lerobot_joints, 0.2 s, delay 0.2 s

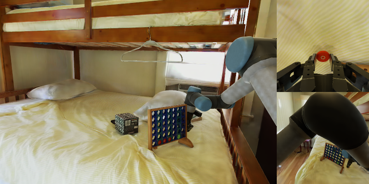R joints -217 -43 81 -134 -80 70, 699 -309 36, 18 8 -98, -94 29 -15, 29. Camera 187 589 484, 70 -69 -19, -69 -72 3
{"j1.pos": -217.3, "j2.pos": -42.7, "j3.pos": 81.1, "j4.pos": -133.8, "j5.pos": -80.1, "j6.pos": 69.9, "grip.pos": 34}

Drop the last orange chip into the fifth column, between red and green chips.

{"j1.pos": -222.1, "j2.pos": -59.2, "j3.pos": 105.3, "j4.pos": -158.3, "j5.pos": -79.2, "j6.pos": 39.7, "grip.pos": 0}
